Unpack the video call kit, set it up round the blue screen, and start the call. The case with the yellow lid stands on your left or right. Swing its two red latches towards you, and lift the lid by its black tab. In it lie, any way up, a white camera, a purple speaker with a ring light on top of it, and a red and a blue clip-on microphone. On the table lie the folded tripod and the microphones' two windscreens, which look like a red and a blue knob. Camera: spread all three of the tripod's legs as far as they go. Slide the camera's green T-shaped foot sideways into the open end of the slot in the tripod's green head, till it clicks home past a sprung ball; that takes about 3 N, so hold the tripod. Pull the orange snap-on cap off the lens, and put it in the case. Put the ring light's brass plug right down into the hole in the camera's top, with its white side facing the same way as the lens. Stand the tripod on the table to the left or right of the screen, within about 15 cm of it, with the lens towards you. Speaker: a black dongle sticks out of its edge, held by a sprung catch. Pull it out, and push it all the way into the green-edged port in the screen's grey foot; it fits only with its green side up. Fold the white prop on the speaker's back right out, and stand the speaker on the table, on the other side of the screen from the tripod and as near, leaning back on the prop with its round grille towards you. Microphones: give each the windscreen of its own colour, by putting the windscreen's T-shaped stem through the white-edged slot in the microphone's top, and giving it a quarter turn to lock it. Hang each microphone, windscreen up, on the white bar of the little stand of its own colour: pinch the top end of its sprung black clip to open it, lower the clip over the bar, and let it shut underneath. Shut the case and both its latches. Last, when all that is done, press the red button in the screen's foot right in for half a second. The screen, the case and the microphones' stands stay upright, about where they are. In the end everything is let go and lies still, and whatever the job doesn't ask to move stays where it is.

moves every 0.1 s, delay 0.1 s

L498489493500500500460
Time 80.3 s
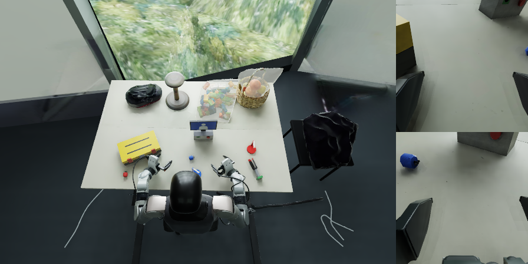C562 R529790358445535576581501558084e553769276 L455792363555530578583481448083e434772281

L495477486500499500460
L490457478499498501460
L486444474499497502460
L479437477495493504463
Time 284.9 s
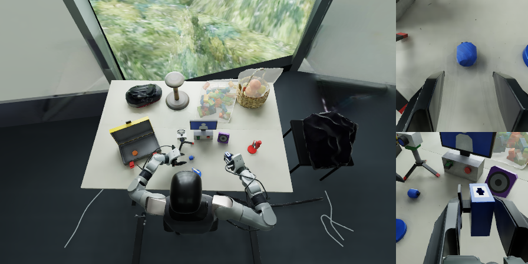C562 R540762354455535582588501548029e573736272 L484792361583550524529498404044e427760308

L499499502
hold
hold
hold
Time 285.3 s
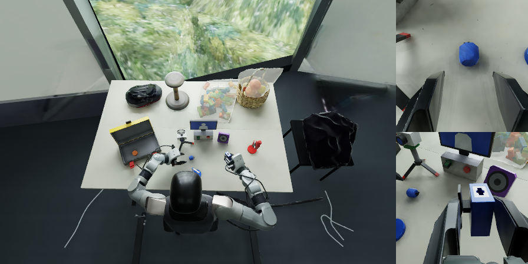C562 R540762354455536582588501548029e573736272 L484792361583550525530499405044e428760308

hold
L510505502
L520510505
L524515506
L522517505
L513512503
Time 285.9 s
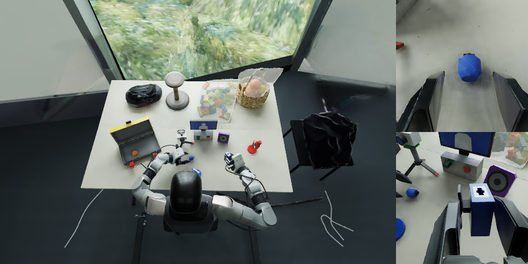C562 R540762354455536582588501548029e573736272 L490795363583550525530499405044e431762310

L506506501
L502502499
L503501498
L503500498
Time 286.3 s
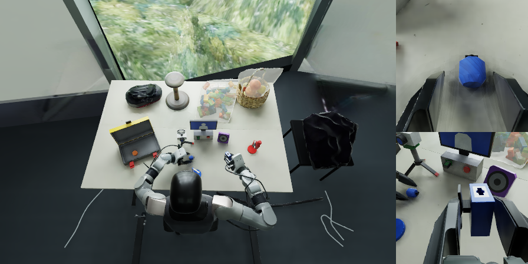C562 R540762354455536582588501548029e573736272 L492797364582551525530499405044e433763311

L503500498
L503500498
L502500499
hold
hold
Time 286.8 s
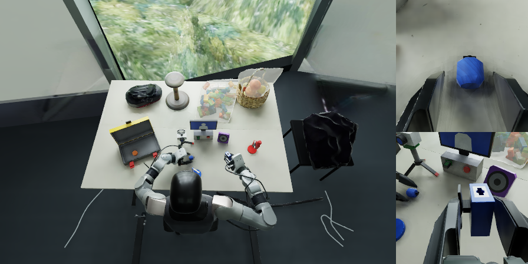C562 R540762354455536582588501548029e573736272 L492797363583551525530499405044e434763311

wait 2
L500499500501501500460
L500500500501501500460
L500500500500500500471
L499501500499500500478
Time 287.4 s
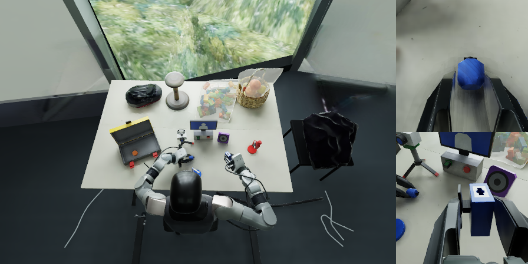C562 R540762354455536582588501548029e573736272 L493797363583550525529500404023e434763311

L500500500499500500478
L499500500500500500478
hold
hold
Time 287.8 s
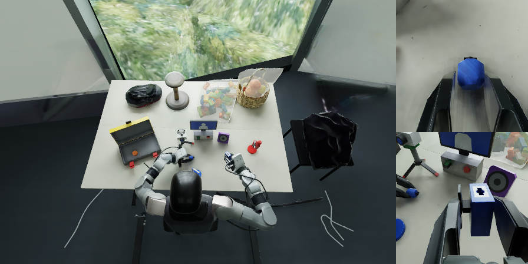C562 R540762354455536582588501548029e573736272 L493797363583550525529500404023e433763312

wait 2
L500493500
L500485500
L501474499
L502466500
L502475500
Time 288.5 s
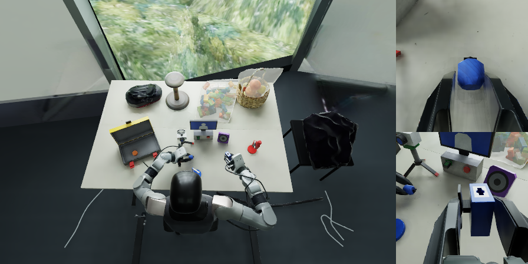C562 R540762354455536582588501548029e573736272 L492792363582551525529500404023e432761312

L502487500
L501495501
L500496502
L500496502
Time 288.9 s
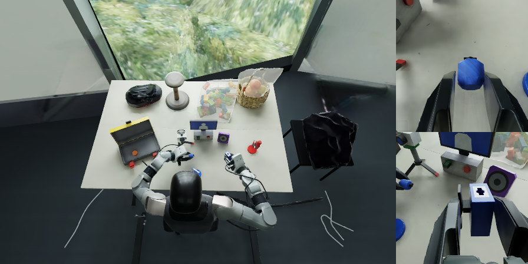C562 R540762354455536582588501548029e573736272 L493788363583551524528499404023e431760312

L500497501
hold
hold
hold
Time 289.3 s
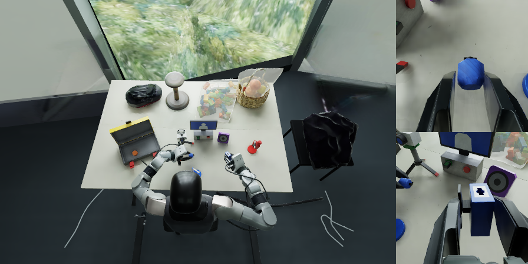C562 R540762354455536582588501548029e573736272 L493787363583550525529499404023e431759312

hold
R498500501505496493490 L501498500500499499490
R495500502510493485490 L503495500499498497490
R491499504519488473490 L506491499499496495490
R486498505524484466490 L507489497498495493490
R483497506527482462490 L510487496498494491490
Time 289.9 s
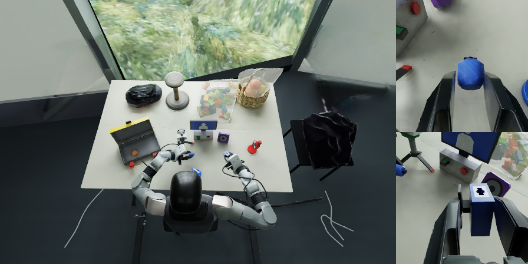C562 R539762356455534583581476554029e574736274 L493785364584547527532498405023e431760312

R482499506527482461490 L511486497498494490490
R481500505526482461490 L511484496498493489490
R481500505526482461490 L511483496498493489490
R480501506526482461490 L513481496497492487490
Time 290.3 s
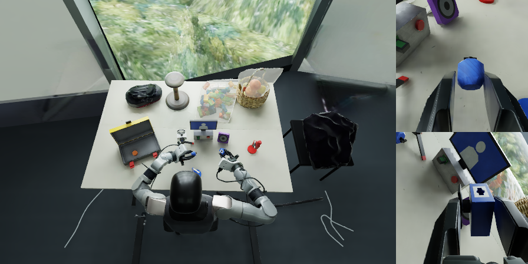C562 R533760359453529583545427552029e574734279 L497779363586538534539493408023e431762310

R478501507526482462490 L514479496497492486490
R474503509525483461490 L516475495497490484490
R470505510525484461490 L517471494497488482490
R468506511519488468490 L519468494496487480490
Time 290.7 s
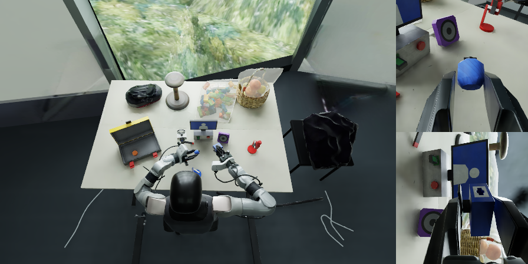C562 R524757363447525581495404526029e574734288 L502771362587524544548482414023e434766307

R469507512513491475490 L519468494496487480490
R481506507506496486490 L513480495498492487490
R494506503502499492490 L506493496499497495490
R501505500500500497490 L502501497
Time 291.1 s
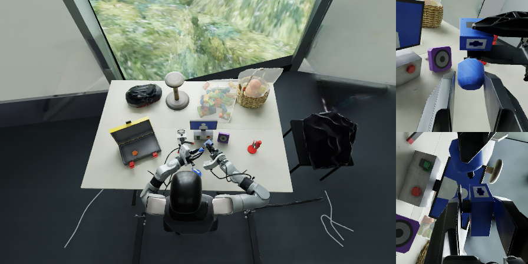C562 R514758367445527579468406510029e572742297 L507761361583508555554470422023e440771304

L503501497
L503501496
L503502497
L503502497
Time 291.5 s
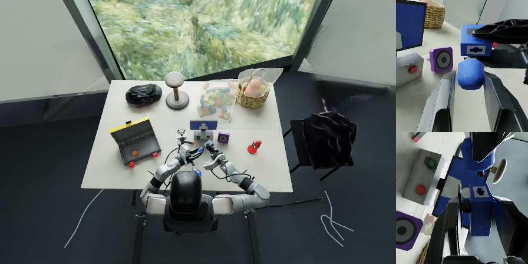C562 R514759367445529579466406510028e572742297 L507761361583508555555470422023e440771304

L502502497
L501502498
hold
hold
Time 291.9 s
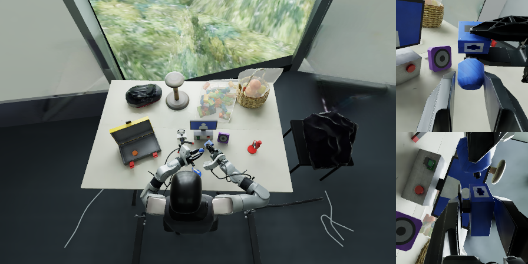C562 R514758367445528579466406510028e572742297 L507762361583508555554469422023e440772304

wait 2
L503496502499501500490
L507492504499502500490
L506494504
L501499504
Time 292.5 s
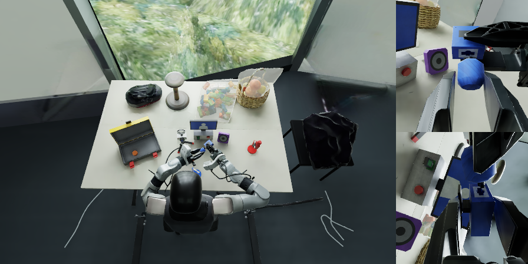C562 R514758367445528579466406510028e572742297 L509760361585508553552469421023e441771305

L499501503
L499500502
L499499502
L499499502
L499499502
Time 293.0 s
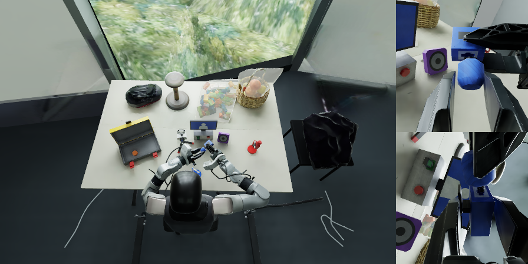C562 R514758367445528579466406510028e572742297 L510760361585509553552469421023e441771306

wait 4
L501500501
L502500502
L503500502
L503500502
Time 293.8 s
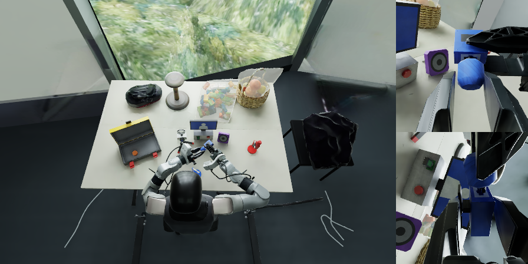C562 R514758367445528579466406510028e572742297 L510759362584509553553468421023e441771307

L503501501
L502502501
L503503499
L503502499
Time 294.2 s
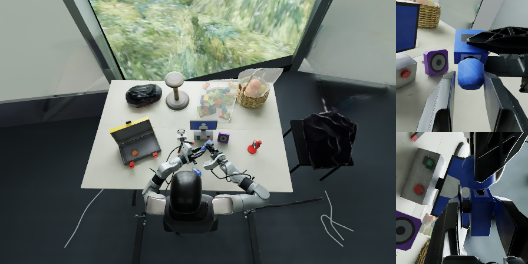C562 R514758367445528579466406510028e572742297 L510760362584509553553468421023e442771307

L502502500
L500503502
L501502502
L502500501
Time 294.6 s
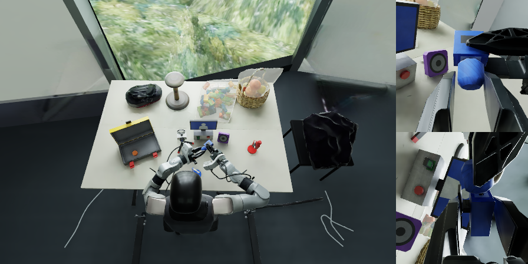C562 R514758367445528579466406510028e572742297 L511760363585508553552468421023e442771308

L502499501497500504490
L501499501495502508490
L501498500492504510490
L500499500492504510490
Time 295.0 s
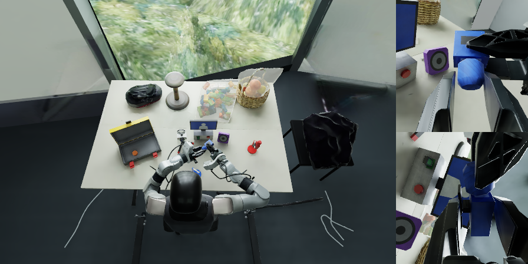C562 R514758367446528579466406510028e572742297 L511759363584515551553469421023e443769311

L501499500493503508490
L501499500494503506490
L501500500497502503490
hold
